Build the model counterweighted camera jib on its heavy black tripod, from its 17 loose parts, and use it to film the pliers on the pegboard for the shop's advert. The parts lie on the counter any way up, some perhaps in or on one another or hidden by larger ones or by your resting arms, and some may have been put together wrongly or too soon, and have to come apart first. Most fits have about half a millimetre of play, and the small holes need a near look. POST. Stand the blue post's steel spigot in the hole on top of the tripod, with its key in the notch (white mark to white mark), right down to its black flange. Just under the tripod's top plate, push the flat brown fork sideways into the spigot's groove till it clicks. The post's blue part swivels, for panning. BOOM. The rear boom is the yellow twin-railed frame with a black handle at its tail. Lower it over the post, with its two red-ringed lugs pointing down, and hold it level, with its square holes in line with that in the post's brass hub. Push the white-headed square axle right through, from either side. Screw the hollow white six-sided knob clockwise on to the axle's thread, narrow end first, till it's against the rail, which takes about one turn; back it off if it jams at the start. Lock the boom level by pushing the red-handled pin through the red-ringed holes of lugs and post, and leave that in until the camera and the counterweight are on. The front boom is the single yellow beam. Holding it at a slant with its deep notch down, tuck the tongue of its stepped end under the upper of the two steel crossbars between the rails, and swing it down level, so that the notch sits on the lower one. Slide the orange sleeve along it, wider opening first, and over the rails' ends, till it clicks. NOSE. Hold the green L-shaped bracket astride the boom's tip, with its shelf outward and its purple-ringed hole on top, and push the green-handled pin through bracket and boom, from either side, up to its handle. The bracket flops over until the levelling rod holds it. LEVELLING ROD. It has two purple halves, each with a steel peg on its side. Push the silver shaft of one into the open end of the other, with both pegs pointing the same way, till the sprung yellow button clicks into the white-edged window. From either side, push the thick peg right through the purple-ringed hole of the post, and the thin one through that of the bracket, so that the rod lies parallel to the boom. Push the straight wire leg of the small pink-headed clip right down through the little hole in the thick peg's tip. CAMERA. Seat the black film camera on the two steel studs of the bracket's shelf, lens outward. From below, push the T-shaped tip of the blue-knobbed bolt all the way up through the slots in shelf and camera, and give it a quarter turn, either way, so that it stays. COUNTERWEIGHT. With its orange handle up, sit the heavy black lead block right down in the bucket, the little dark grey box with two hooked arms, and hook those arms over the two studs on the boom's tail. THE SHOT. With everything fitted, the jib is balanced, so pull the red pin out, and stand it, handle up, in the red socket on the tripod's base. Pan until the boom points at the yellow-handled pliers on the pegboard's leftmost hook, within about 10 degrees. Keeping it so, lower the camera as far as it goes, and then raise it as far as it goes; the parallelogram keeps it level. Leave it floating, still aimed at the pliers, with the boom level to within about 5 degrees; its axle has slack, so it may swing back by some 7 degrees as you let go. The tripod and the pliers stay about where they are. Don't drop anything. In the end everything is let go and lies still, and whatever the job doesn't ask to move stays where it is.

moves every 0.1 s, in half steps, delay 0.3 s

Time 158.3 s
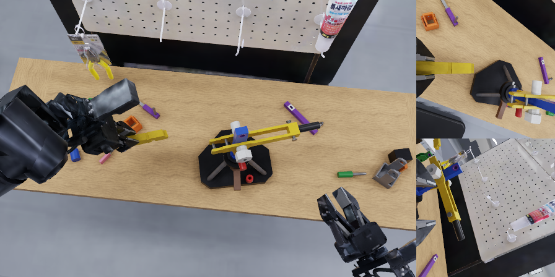C569 R560706302455502589580544540042e624654207 L459706329543589514533499406016e384667273

L553464490499510510490e534408559
L547464505505508508490e535436545
L537472512506506503490
L533482505502506502490
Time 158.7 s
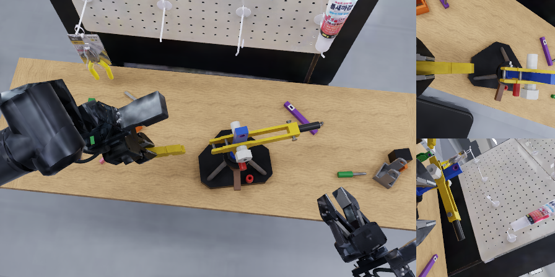C569 R560706302455502589580544540042e624654207 L469704323539592508526497403016e389659280

L522490502
L520498502
L517504504e507478507
L517506504e505472506
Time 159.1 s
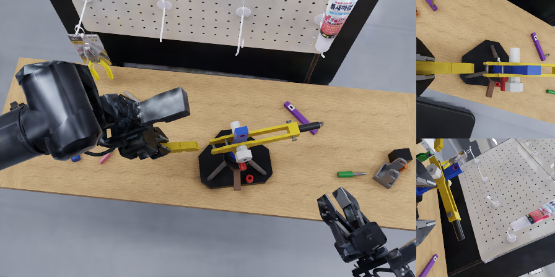C569 R560706302455502589580544540042e624654207 L476700324536593508522500402016e395652286

L509502509
L511502507
L516504502
L514504502e502474504
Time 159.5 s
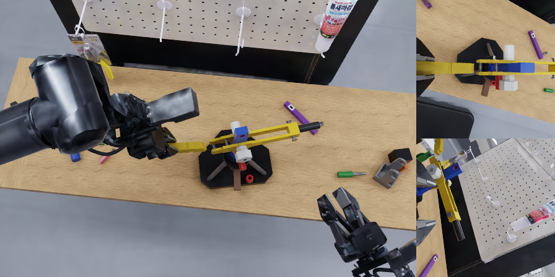C569 R560706302455502589580544540042e624654207 L479701324536593508522500402016e397649288

L508502499e498474500
L495496507
L498498504
hold
